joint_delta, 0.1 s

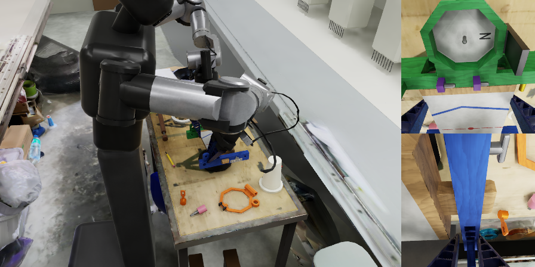R joints -89 -37 88 -82 -113 90 -36, 242 -105 103, -48 -12 -87, 15 -99 5, 22. L joints -87 61 -92 -128 72 49 -101, 275 45 99, 5 -28 -96, 99 16 1, 92. Camera 113 -981 905, 9 78 -62, 99 -12 0

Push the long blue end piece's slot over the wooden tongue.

R492499514498491494500501 L500500500500500500500460
